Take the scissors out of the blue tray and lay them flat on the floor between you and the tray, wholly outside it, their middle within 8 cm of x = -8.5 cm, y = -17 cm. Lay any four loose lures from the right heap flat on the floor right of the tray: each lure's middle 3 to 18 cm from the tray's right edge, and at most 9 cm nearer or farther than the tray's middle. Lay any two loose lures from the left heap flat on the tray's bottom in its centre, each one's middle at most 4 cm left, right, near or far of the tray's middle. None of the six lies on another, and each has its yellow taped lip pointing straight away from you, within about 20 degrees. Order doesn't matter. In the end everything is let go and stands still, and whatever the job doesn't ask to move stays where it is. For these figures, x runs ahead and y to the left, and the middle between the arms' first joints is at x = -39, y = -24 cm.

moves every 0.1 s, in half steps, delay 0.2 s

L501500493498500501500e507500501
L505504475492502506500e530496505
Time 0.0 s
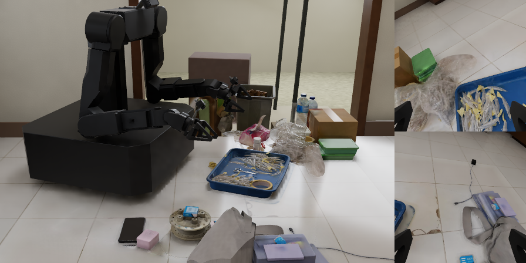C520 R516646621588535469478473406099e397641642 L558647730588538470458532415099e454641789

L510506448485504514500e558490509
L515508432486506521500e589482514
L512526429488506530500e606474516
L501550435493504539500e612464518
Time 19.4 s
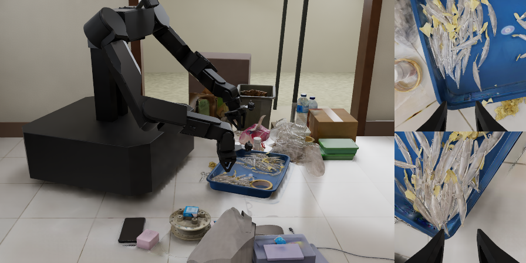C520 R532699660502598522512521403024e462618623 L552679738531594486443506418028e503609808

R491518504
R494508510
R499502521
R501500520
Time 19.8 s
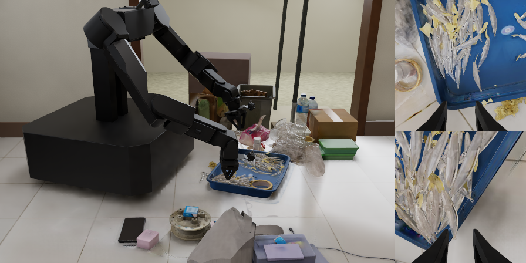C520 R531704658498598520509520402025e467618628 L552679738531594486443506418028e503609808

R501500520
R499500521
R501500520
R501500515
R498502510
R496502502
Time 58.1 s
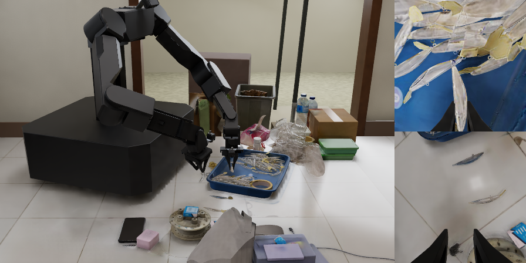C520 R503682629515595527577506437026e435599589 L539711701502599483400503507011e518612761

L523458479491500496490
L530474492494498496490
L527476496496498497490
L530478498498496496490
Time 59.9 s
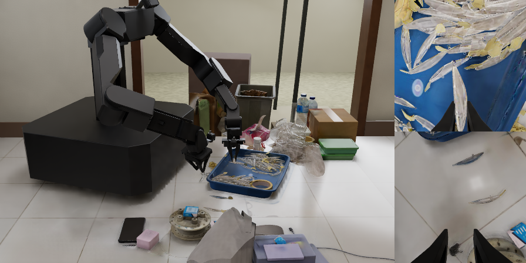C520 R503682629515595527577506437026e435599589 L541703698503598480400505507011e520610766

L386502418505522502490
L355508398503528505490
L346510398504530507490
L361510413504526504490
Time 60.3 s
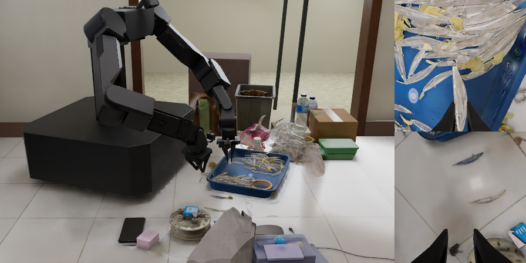C520 R503682629515595527577506437026e435599589 L532702690504599484401506513011e519612762

L370508418504524504490
L370524424506526504490
L376538426508528503490
L418568461510520502490
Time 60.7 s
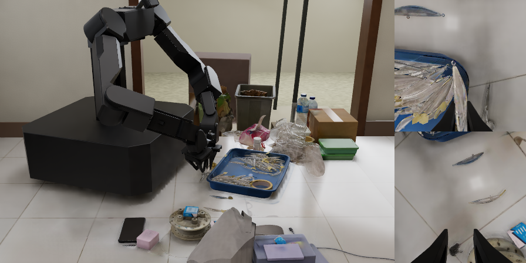C520 R503682629515595527577506437026e435599589 L507702671500599487405504531011e512617745

L463590494509514500490
L493586521511504499490
L500570527511498499490
L487546515506502499490
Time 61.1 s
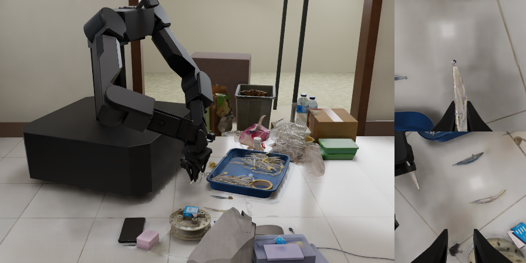C520 R503682629515595527577506437026e435599589 L498714663498599489408503540011e505619731

L475528499
L470516495
L476512501
L479512502
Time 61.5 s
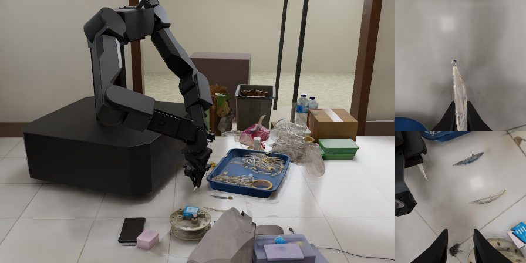C520 R503682629515595527577506437026e435599589 L499719665499600491408503540011e503620728

L477512503
L477510503
L475508499
L479506497
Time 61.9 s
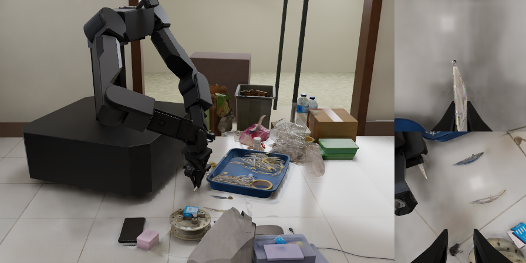C520 R503682629515595527577506437026e435599589 L499719665499600491408503540011e503620728

L489502496
hold
L502502504
L500502504
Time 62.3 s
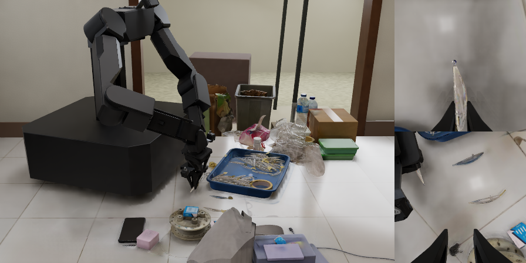C520 R503682629515595527577506437026e435599589 L496720665498600491409502541011e501620727

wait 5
L500500500500500500514
L499500498500500500513
L500500500500500500511
hold
hold
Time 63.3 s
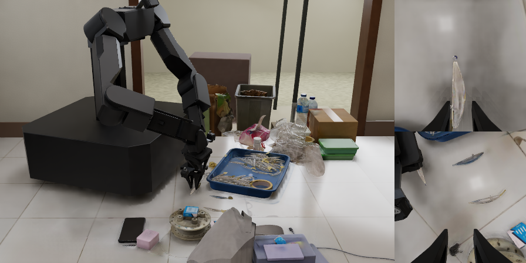C520 R503682629515595527577506437026e435599589 L496720665498600492409502541022e501620727

hold
hold
L500492500
L500482500
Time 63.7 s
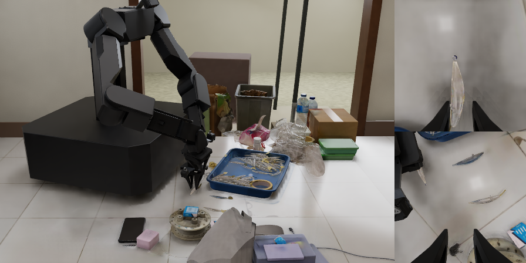C520 R503682629515595527577506437026e435599589 L496720665498600492409502541023e501621727

L497452495496480500500
L505430497491460500500
L504426500483448502500
L506430499482442500500
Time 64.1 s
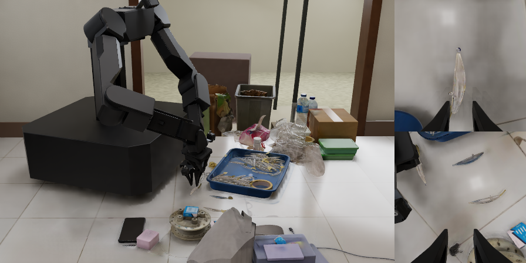C520 R503682629515595527577506437026e435599589 L498713666503600494404505528023e502622734

L520446504482442500500
L544460512482440500500
L570478532487438497500
L580492543490436498500
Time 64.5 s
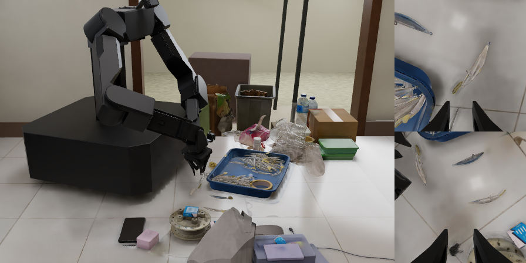C520 R503682629515595527577506437026e435599589 L502704668510599487401508489023e502627746

L580498543487436497500
L580496539487436497500
L580498543490436498500
L584500543489436496500
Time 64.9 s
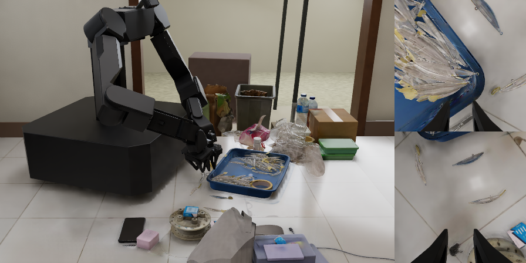C520 R503682629515595527577506437026e435599589 L519702676520597486420508441023e498630754

L583504546490434498500
L579506546491434500500
L577502533488436499500
L576500527488436499500
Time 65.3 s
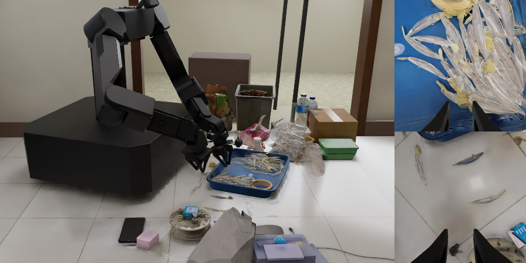C520 R503682629515595527577506437026e435599589 L535702685530595490450506413023e496632756

L570510528490436498500
L563518524489436496500
L534534505488440499500
L505552493489446501500
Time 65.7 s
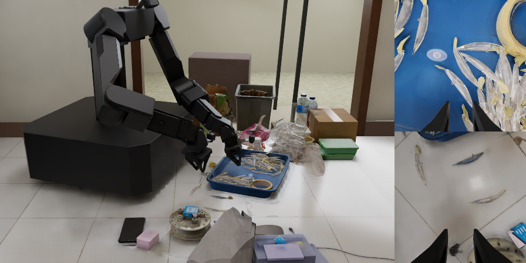C520 R503682629515595527577506437026e435599589 L550705694537593499499499400023e492633749

L481548489494470505500
L477534494500490509500
L499512498
L504502500
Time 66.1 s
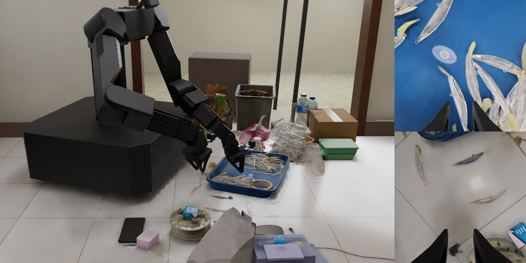C520 R503682629515595527577506437026e435599589 L548714693537593504522496402023e490633740

L512490487
L513486482
L513486485
L511488486
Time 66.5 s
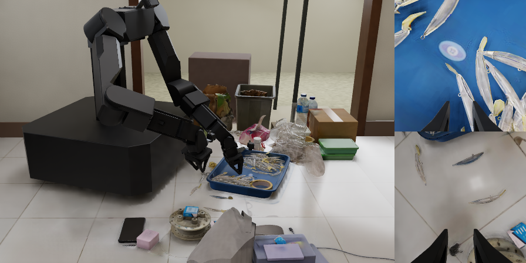C520 R503682629515595527577506437026e435599589 L548716695535593506522498403023e490633739

L507490487
L503496492
hold
hold
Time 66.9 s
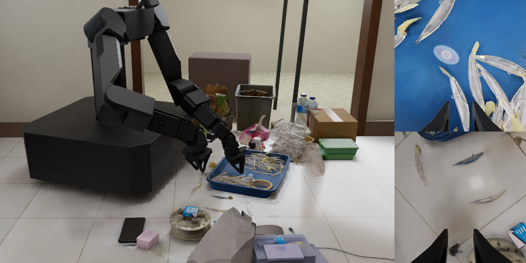C520 R503682629515595527577506437026e435599589 L549714693536593505523496403023e491632739

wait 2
L497506499
L493512499
L487518497
L485520496
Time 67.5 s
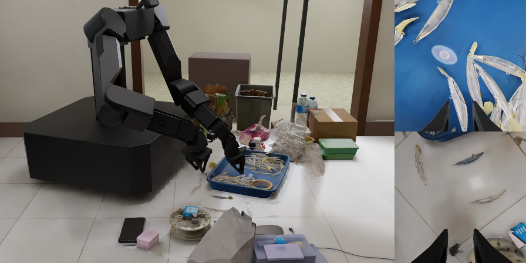C520 R503682629515595527577506437026e435599589 L549715693536593504523495403023e491632738

L486518498
L487516497
L491512500
L493508499
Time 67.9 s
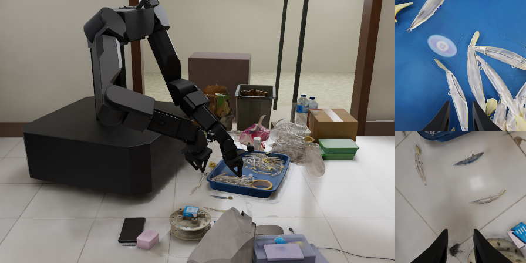C520 R503682629515595527577506437026e435599589 L547718692536593504523495403023e490632736

L495506498
L495504498e510494502
L497502499e511496504
L508500507504506496500
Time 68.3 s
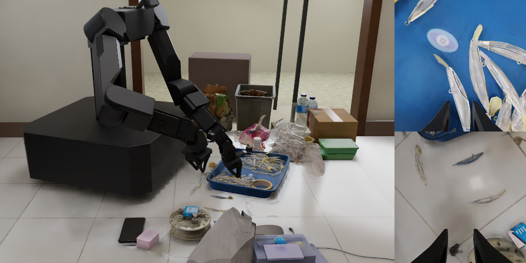C520 R503682629515595527577506437026e435599589 L544720691534594504526494404023e490631735

L507500505
L506500508
L506500508
L506500508
L504500504
L503500505
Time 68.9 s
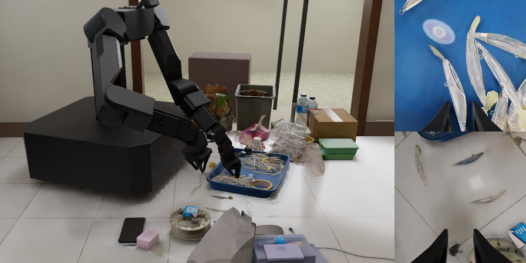C520 R503682629515595527577506437026e435599589 L544720691534594504525495403023e491631735

L504500507
L503500505
L502502508
L501502506
L500502504
hold
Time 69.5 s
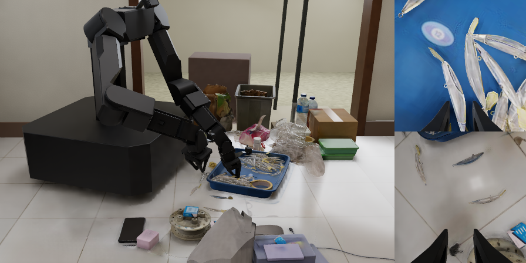C520 R503682629515595527577506437026e435599589 L545720691535594504524495403023e491631735

hold
L500500500500500500483
L500500500500500500483
L500500500500500500494
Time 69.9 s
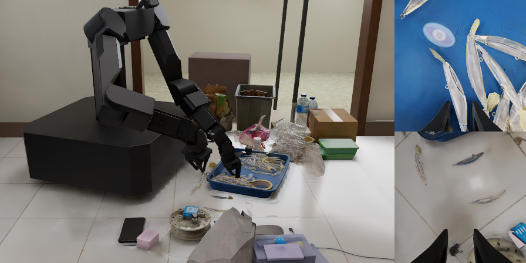C520 R503682629515595527577506437026e435599589 L545720691535594504524495403017e491631735

L498500501
L501500502
L501502502
L499496507
L498488510
L504472509
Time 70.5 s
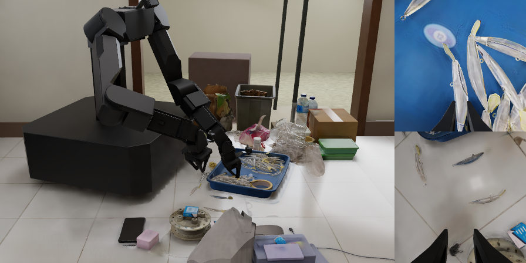C520 R503682629515595527577506437026e435599589 L545720692535594504524495403011e491631736

L497468508
L496476496
L499488489
L496498491
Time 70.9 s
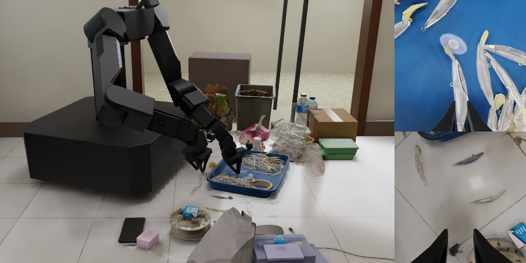C520 R503682629515595527577506437026e435599589 L546715695536593505524496403011e490633741

L493502495
L491502496
L491502496
L493502495
L494502496
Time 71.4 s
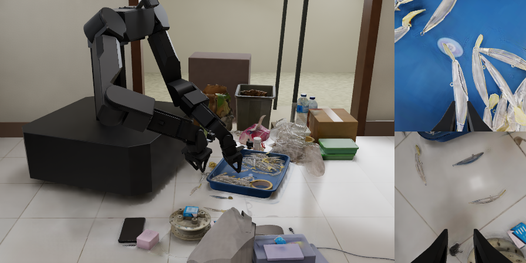C520 R503682629515595527577506437026e435599589 L546714694536593504524495403011e490633742

L496500496
L496500496
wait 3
L481500512505500506490
L465502524511502513490
L459506529517504516490
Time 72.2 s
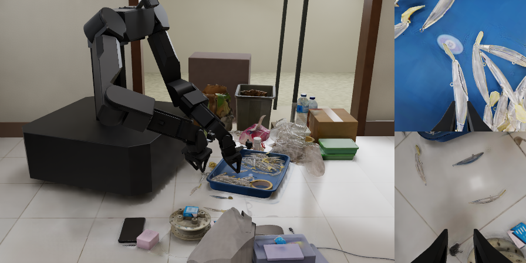C520 R503682629515595527577506437026e435599589 L544714695533594506524497403011e489634742

L465510542523502520490
L487510529516502510490
L507510519507500501490
L513508509
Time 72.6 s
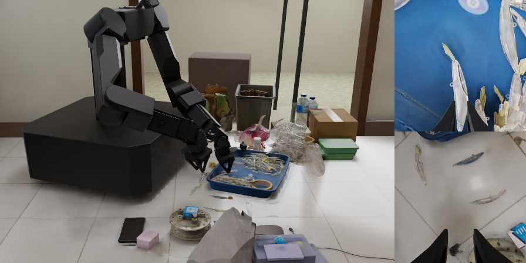C520 R503682629515595527577506437026e435599589 L534716698522597514521509403011e489634742

L515506504
L515502504e521488494
L511496499e517488494
L521490501
